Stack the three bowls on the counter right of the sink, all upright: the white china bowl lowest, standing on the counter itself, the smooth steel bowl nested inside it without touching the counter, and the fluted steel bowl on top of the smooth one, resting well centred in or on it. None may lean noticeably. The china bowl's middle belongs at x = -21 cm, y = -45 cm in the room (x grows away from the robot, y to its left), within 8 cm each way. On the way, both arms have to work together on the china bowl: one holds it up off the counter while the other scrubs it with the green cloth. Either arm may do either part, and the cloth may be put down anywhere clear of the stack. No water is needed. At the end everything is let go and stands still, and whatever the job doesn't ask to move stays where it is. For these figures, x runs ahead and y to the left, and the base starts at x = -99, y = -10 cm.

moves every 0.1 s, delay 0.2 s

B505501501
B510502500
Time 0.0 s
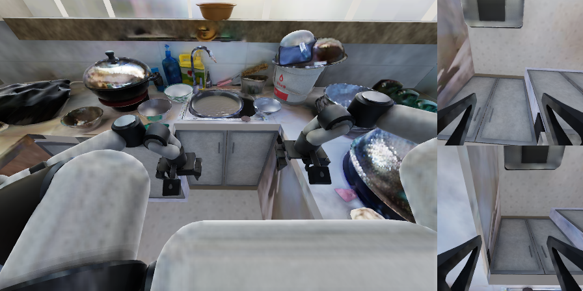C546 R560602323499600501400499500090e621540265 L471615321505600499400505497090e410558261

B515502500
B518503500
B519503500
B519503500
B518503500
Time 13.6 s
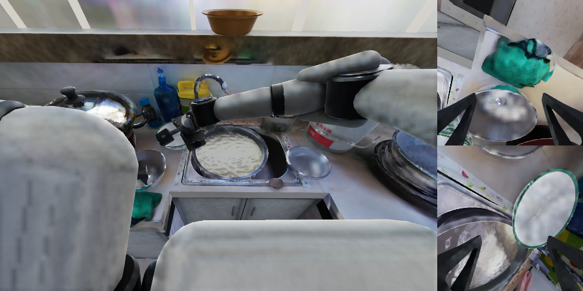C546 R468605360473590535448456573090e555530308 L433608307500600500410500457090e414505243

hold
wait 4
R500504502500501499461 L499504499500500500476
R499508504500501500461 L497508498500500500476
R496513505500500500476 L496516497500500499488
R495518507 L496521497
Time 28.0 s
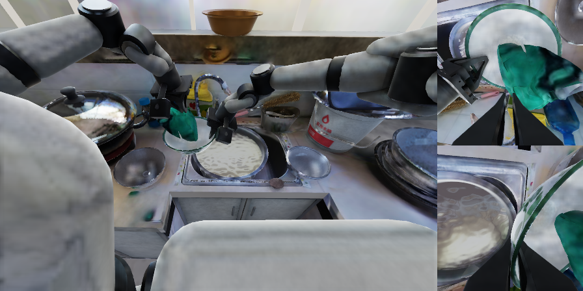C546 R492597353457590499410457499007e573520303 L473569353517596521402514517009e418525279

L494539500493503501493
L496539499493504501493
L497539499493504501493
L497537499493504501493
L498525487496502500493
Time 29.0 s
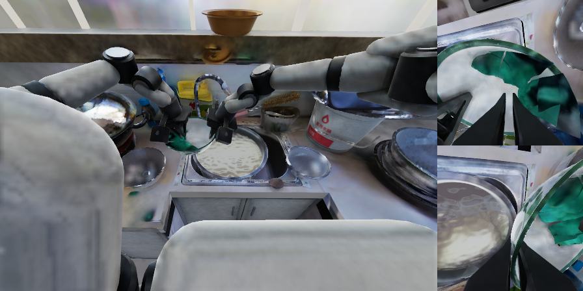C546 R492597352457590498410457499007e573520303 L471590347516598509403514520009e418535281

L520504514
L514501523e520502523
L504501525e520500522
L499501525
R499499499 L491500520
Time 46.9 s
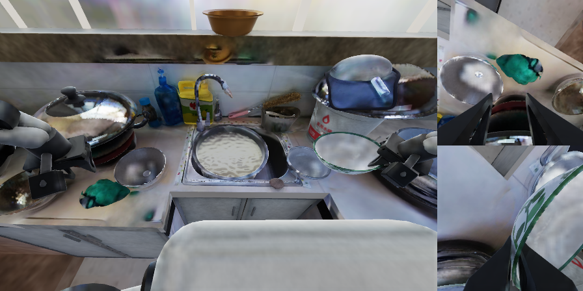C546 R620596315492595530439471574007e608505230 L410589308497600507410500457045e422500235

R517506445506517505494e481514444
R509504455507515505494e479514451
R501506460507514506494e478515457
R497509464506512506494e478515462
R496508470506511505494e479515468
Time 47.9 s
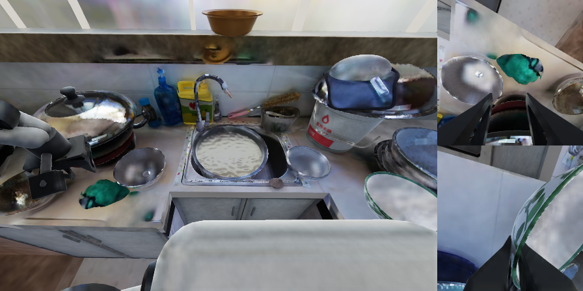C546 R626605275493589546483453587007e592516192 L410589308497600507410500457045e422500235

R498500501
hold
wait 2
L502500503e500499502
L507499512501501501500e501498509
L515498526502503501500e502496518
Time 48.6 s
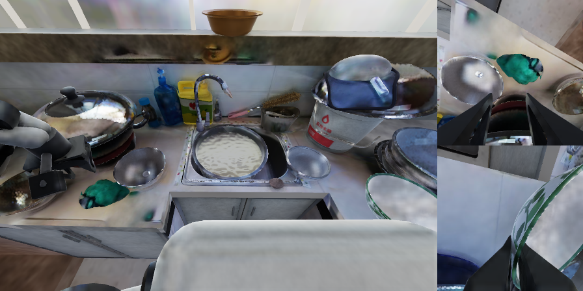C546 R625605275493588547484452586007e590517190 L410589308497600507410500457045e422500237

L525498540503504501500e504494530
L536501548504505501500e507494539
L547504553504506501500e511495545
L561505558504508499500e515496552
L574509559504508498500e520499557
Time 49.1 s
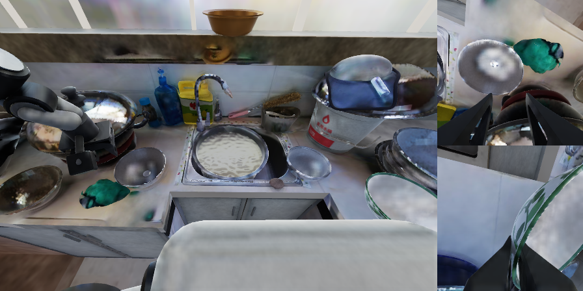C546 R625605275493588548483452586007e590517190 L424587328496599514407501463045e425498250

L587515554503508497500e525503558
L600519547502508495500e531507559
L610522538501508493500e536511557
L617524526500508493500e540515553
L621524513499507492500e544518548
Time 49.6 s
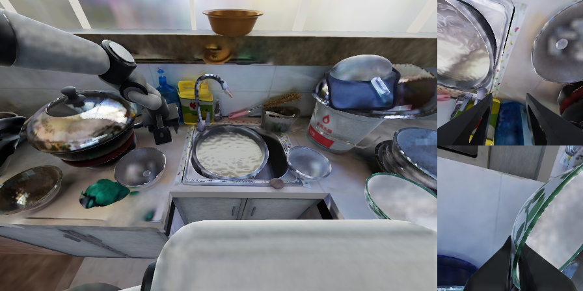C546 R625605275493588548483452586007e590517190 L474593357507597521404512476045e440501279

L622524499497506491500e546519542
L618523487496505491500e547521536
L612520477495505491500e547521529
L602516469494504491500e545520522
L589512466494503492500e540518516
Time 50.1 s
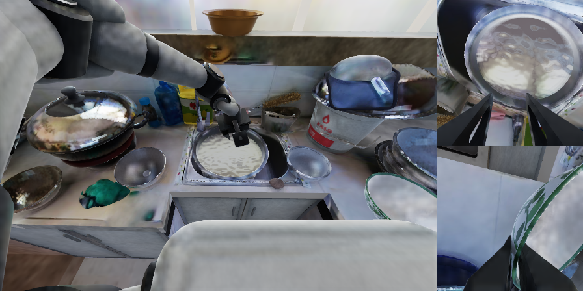C546 R625605275493588548483452586007e590517190 L532602354524596515405526483045e461509297

L576509465494502494500e535516512
L560506469495501495500e529513508
L543504476496501496500e522510505
L526502485498501498500e513506503
L509501497e505503501
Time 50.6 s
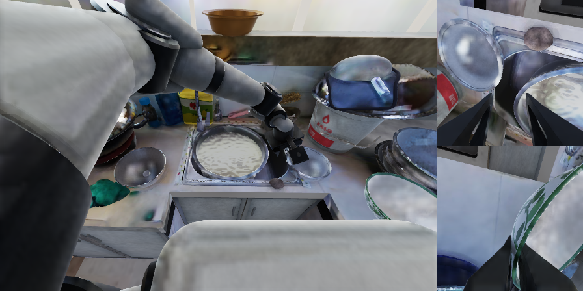C546 R625605275493588548483452586007e590517190 L564605339533594506407534485045e475514303

L501502501
L500502502
hold
L499501501
L499501501
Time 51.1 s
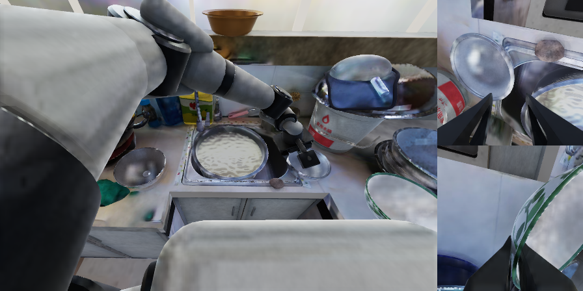C546 R625605275493588548483452586007e590517190 L565605339533594507407534484045e478516303

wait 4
L501505501
L502510502
L504516504
L506522502
L507524502
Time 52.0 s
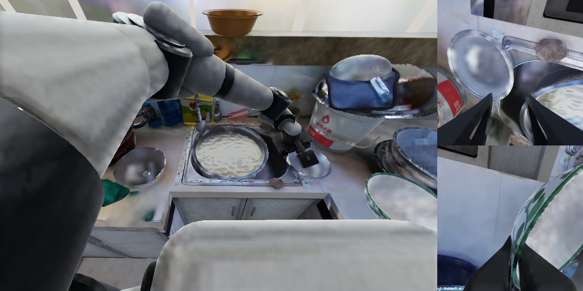C546 R625605275493588548483452586007e590517190 L566609340533594506408534482045e479519304

L507522502
L505514502
L505512501
L505511501
L504512500
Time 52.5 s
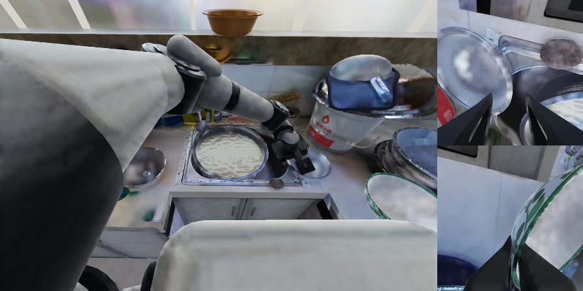C546 R625605275493588548483452586007e590517190 L568618342533594506408534482045e482525306

L504510500
L502506501
L502505500
L502505500
L502506500
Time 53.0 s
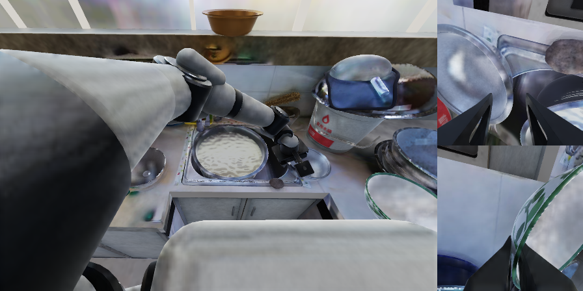C546 R625605275493588548483452586007e590517190 L569621342533594506408534482045e484528306

L502506500
L502505500
L502504500
L501503500
hold
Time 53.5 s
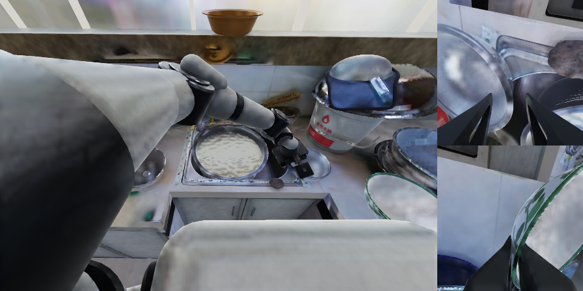C546 R625605275493588548483452586007e590517190 L570623342533594506408534482045e485530306

hold
hold
hold
hold
hold
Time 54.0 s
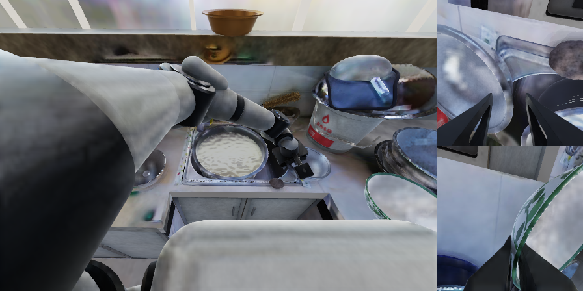C546 R625605275493588548483452586007e590517190 L570624342533594506408534483045e485530306

hold
L500497498500500500460
L500494495500500500460
L500495495499500500470
L499497499500499500490
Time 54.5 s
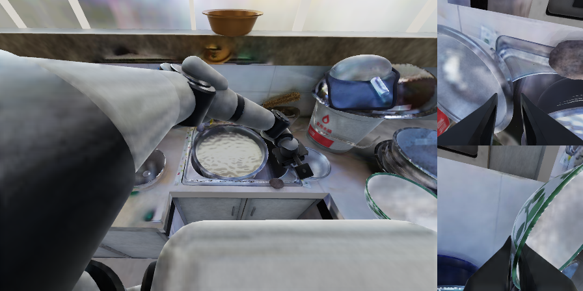C546 R625605275493588548483452586007e590517190 L571623341533594506407534484011e485530306

L498499502500499500495
L499498502500499500495
L501497500500500500495
L501498500
L500489500
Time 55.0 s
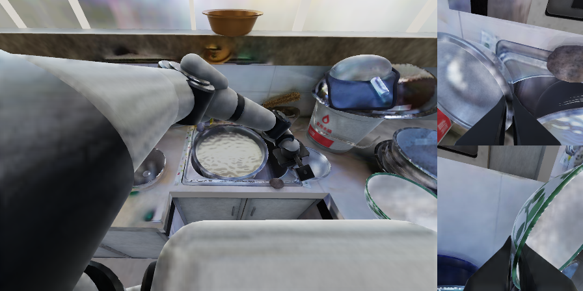C546 R625605275493588548483452586007e590517190 L570623340533594507407534484006e485528306

L500481500
L504466498
L507457496
L511454491
L513456490
L513457488
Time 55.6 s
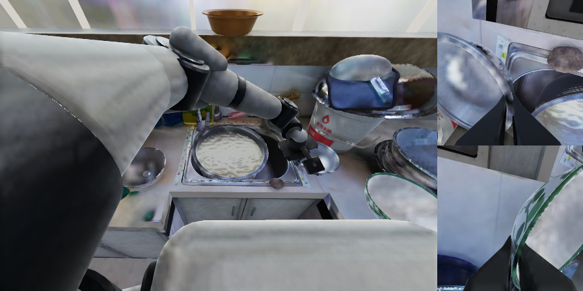C546 R625605275493588548483452586007e590517190 L573608338534594506407534484006e483520304

L514457488
L513457488
L513457488
L511464490
L509471493
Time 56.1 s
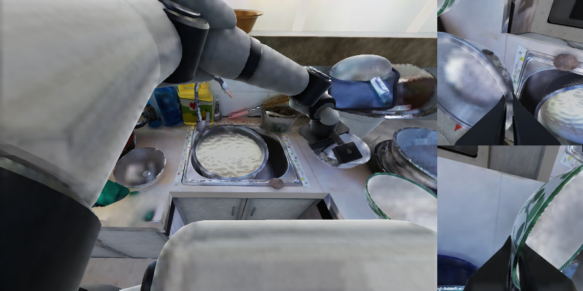C546 R625605275493588548483452586007e590517190 L581585330534594506407534484006e484508300

L503485497
L501493500
hold
hold
hold
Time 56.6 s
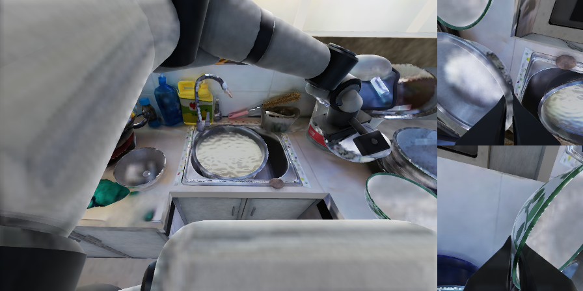C546 R625605275493588548483452586007e591516191 L582580329533594507407534484006e484504298

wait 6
R502499503e504495505
R507500512499500499495e513485518
R511502525e525474537
R511506540498499498495e534471555
R503517548e536476568
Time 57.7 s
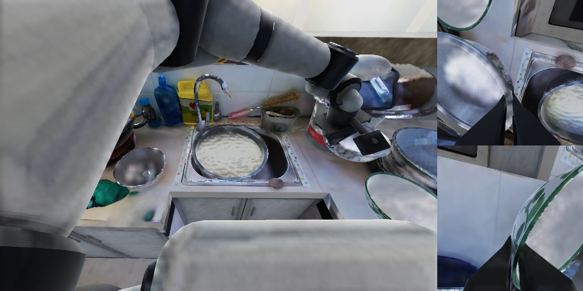C546 R628605281495588548484452586007e596512202 L582579329533594506407534484006e484504298

R492531547498498501495e535487574
R482540541498498503495e530499571
R480539531497498503495e522507558
R486528518e513509537
R495513506e505505515
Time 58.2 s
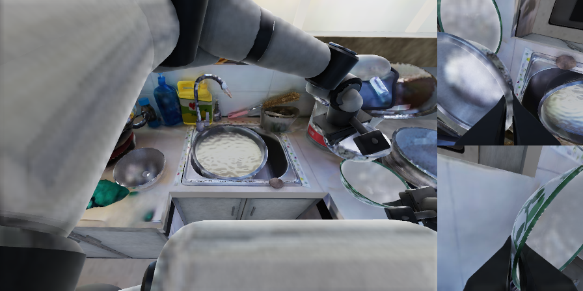C546 R621619302491588547483453586007e608507226 L582579329533594507407534483006e484504298

R502503501
R504500500
R503500501
R503500501
R503500501
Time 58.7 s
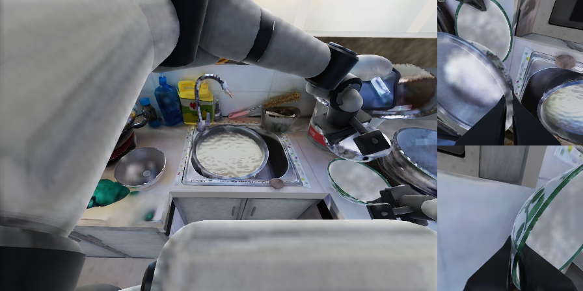C546 R621621303491588546483453587007e611508233 L582579329533594507407534483006e484504298

hold
hold
hold
R500502500
R500504500
R499506500
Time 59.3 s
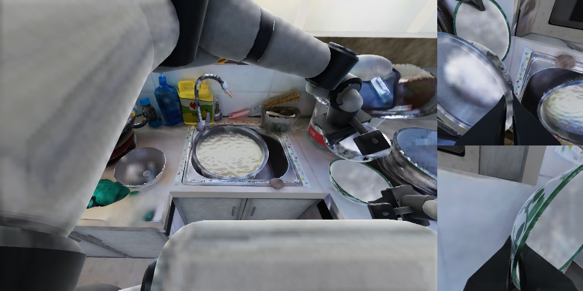C546 R622621303492588546484453587007e611508233 L582579329533594507407534483006e484504298

R499506498
R499506497
R500505498
R500506498
R499506498
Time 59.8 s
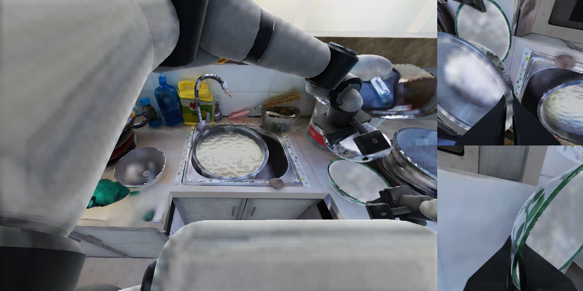C546 R622623303492588546483453587007e611509235 L582579329533594507407534483006e484504298

R499506498
R499505498
R500505498
R500506498
R500506497
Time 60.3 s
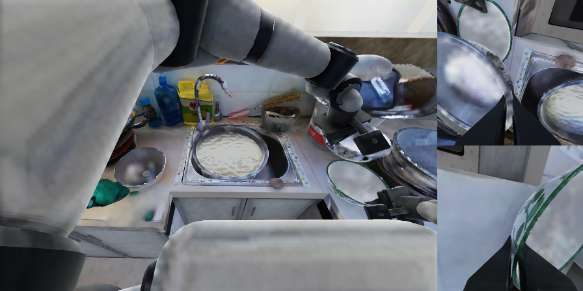C546 R622624303492588546483453587007e612509236 L582579329533594507407534483006e484504298

R499507496
R498508496
R498508495
R498508495
R498509494
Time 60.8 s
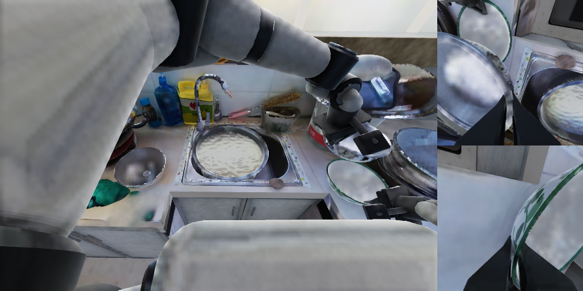C546 R622625305492587548483451586007e612510238 L582579329533594507407534483006e484504298

R500500500500500500495
R500500500
R500502498
R499502498
R499502497499500500535
R500502497499500500535
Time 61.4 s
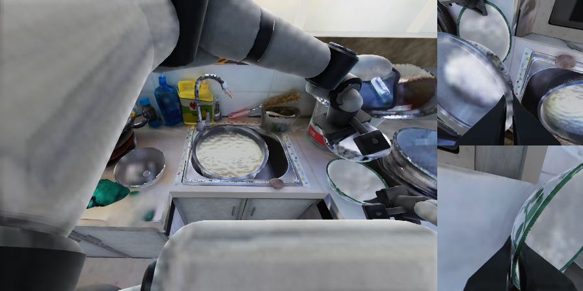C546 R622625305492587549484451585007e612510238 L582579329533594507407534483006e484504298

R500503497499500500526
R499503497499500500506
R499502498
R500502497
R500502498
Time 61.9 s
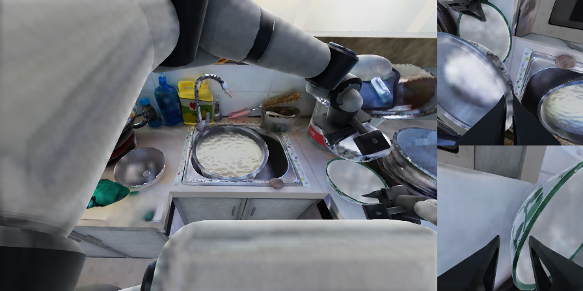C546 R623625305493587549484450585040e611509235 L582579329533594507407534483006e484504298

R500501498
hold
R500497497
R501494496
R502485491
R501479488
R502468480
R503461472499499500500
R504458468496496499500
R505458468493493498500
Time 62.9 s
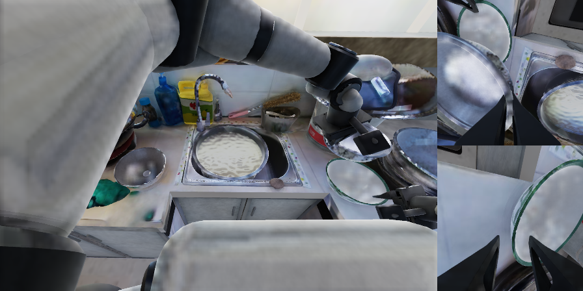C546 R623612295491588546482453586040e606505221 L582579329533594507407534483006e484504298

R504457470492492498500
R502460467492492499500
R502469470493493499500
R501475475495495498500
R499487486497497499500
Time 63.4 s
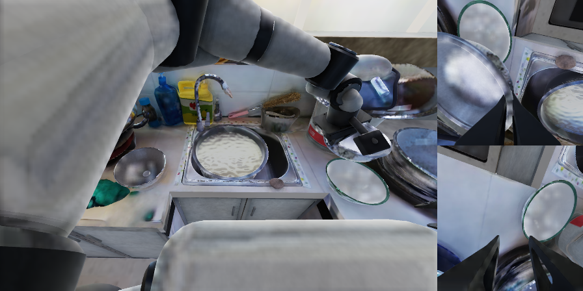C546 R624594282488593534470464588040e597502205 L582579329533594507407534483006e484504298

R500495495
hold
hold
hold
hold
hold
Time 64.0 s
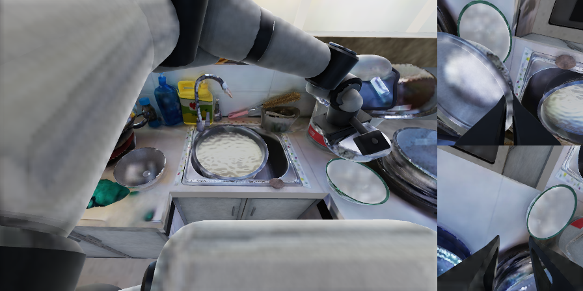C546 R624591279488594531468467589040e593502201 L582579329533594507407534483006e485505299

hold
L503509500e503507503
L513532499499499500495e514523510
L527558494498499501495e528543514
L540571482e538556512
L549563469498502498495e540556505
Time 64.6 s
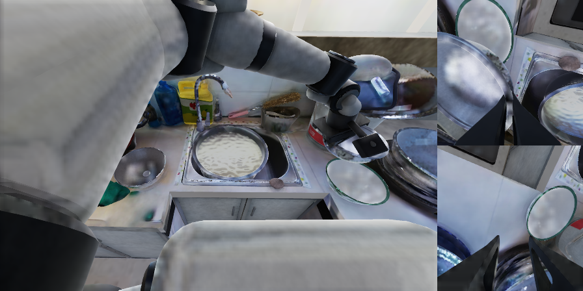C546 R624590278488594531467467589040e593502201 L586590331532594507408533481006e489512300

L548544466499503496495e535545498
L535524473500503496495e524528495
L517509488500501497495e511512497
L505503498
L499502505
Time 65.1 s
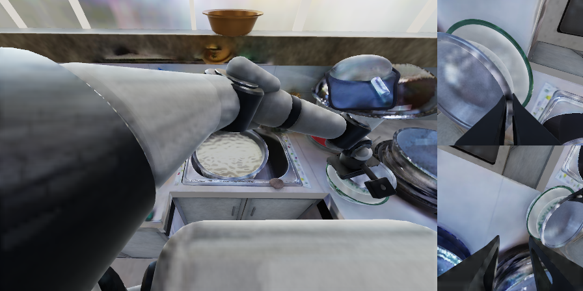C546 R624590278488594531468467589040e593502201 L604609318535594504408535484006e503530302

L499501502
hold
L500502501
hold
hold
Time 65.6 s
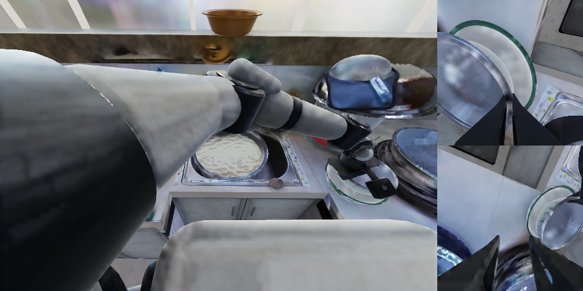C546 R624590278488594531467467589040e593502201 L604609320535593505408536483006e503531302

hold
L499502500
L499504500
L498505499
L499505499
L499505499
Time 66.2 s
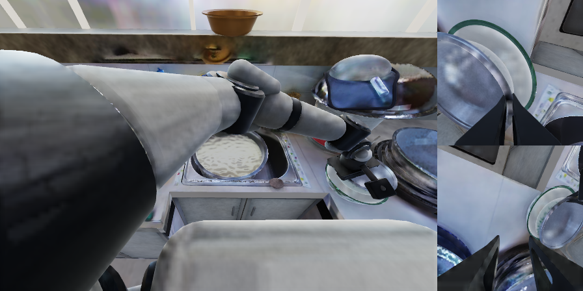C546 R624590278488594531467467589040e593502201 L604611319535593506408536483006e503531302

L499505499
L498505500
L499505500
L499505500
L499505500e497508502
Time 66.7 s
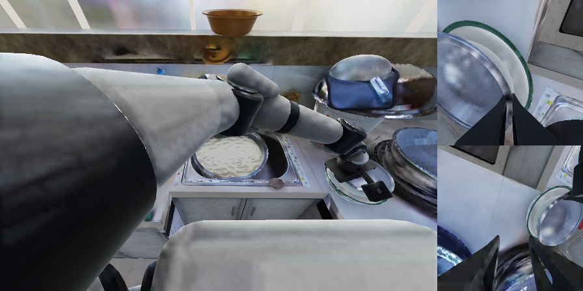C546 R624590278488594531467467589040e593502201 L603613319535593506408536483006e503533302

L499505500e497509502
L499506498
L500505498
L499506499
L499506500
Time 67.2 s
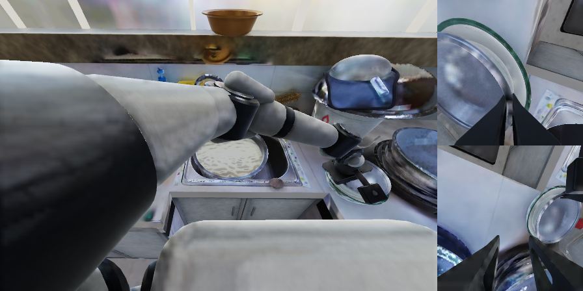C546 R624590278488594531467467589040e593502201 L603616319536593506409537483006e502535303

L499506499
L501503498
L501503498
L501503499
L500504499e498508501
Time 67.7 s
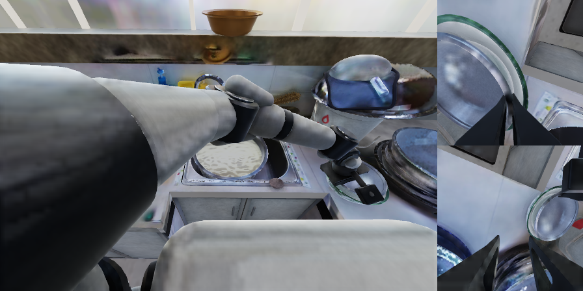C546 R624590278488594531467467589040e593502201 L602618319535593506408536482006e502537303

L500504500e498509501
L499504498
L500503499
L500503500
L499504500
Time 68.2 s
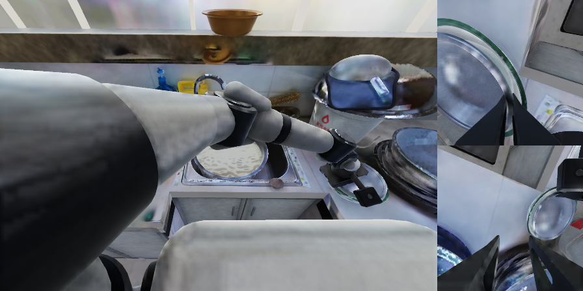C546 R624590278488594531467467589040e593502201 L603619319536593506408537483006e502539303

L500500500
L500500500500500500495
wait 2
L500500500500500500514
L500500499500500500513
L499501499500500501511
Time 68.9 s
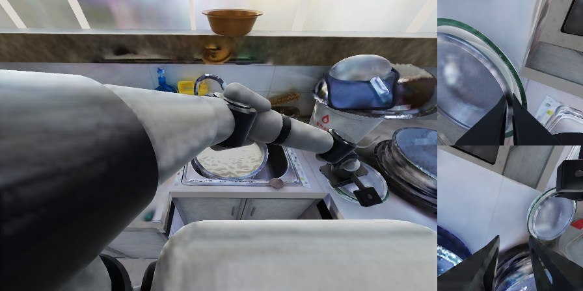C546 R624590278488594531467467589040e593502201 L603619319537593506409537483012e502539303

hold
hold
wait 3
L498497500
L496493500
L494485498
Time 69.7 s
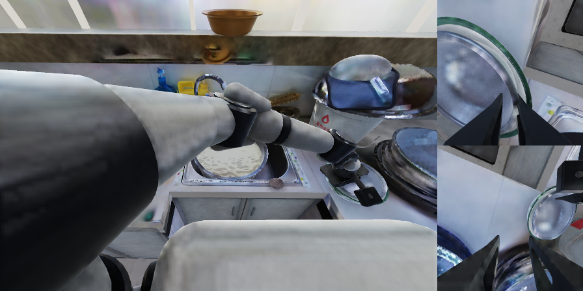C546 R624590278488594531467467589040e593502201 L603619319537593506409537483017e501538303

L491479500
L488465501
L484457501
L482453503
L480454503
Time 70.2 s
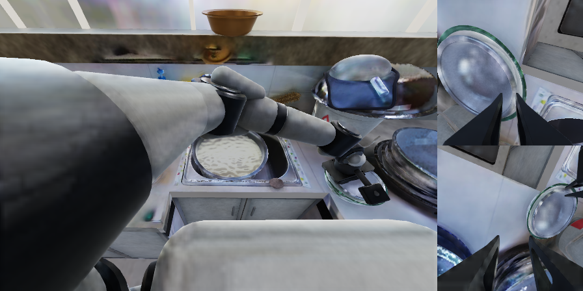C546 R624590278488594531467467589040e593502201 L598607317536593505408537484018e495531305

L483461504
L487468503
L493483502
L498492502
L500497501
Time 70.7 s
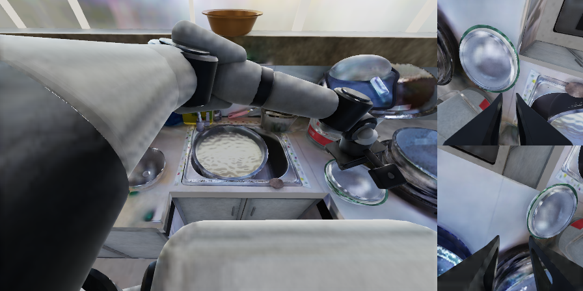C546 R624590278488594531467467589040e593502201 L591590317536593506408537483018e486521305

L500498500
L501498500
L501498500
hold
L498500503e498499500
L490503510501499500500e493499500
L479507520502497501500e486498501
L466511531502495503500e478496500
L455514538503494504500e473494499
L443514545504492504500e466492497
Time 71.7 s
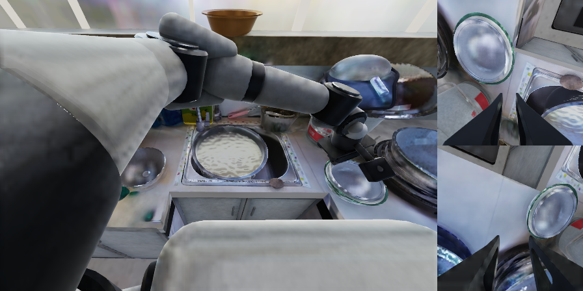C546 R624590278488594531467467589040e593502201 L581593326532594509408533479018e478519305

L431514548504491504500e460491495
L420513549504490505500e456489491
L410512547504488505500e454488486
L402510542503487505500e452487481
L395507535503487504500e451486476
